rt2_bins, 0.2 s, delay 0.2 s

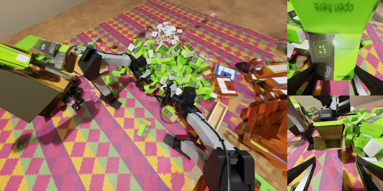R 215 -28 180, 12 94 -33, 97 -19 -18, 98. L 219 83 141, -21 -80 -56, -98 15 15, 68. Camera -87 -83 711, 37 24 -90, 54 -84 0

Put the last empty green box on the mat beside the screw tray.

0 128 128 128 129 128 128 1 128 128 128 128 128 128 84
